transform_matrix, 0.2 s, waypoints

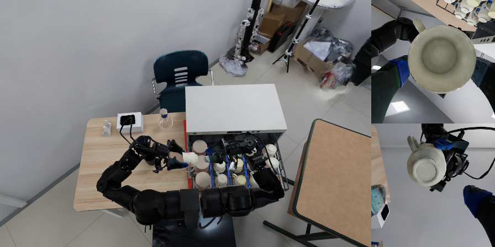R 208 -76 372, -19 98 2, -1 -2 100, 88. L 198 11 377, -19 -85 -48, 91 3 -41, 65. Camera -129 16 1263, 50 -2 -87, -7 -100 -2
right matrix: -0.982 -0.009 -0.186 0.208 -0.186 -0.024 0.982 -0.076 -0.013 1.000 0.022 0.372; gripper: 0.088
left matrix: -0.367 0.910 -0.192 0.198 0.520 0.029 -0.854 0.011 -0.772 -0.413 -0.484 0.377; gripper: 0.065

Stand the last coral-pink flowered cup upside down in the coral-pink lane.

right matrix: -0.979 -0.020 -0.203 0.202 -0.202 -0.032 0.979 -0.061 -0.026 0.999 0.027 0.374; gripper: 0.090
left matrix: -0.367 0.910 -0.191 0.198 0.519 0.030 -0.854 0.011 -0.772 -0.413 -0.484 0.377; gripper: 0.025
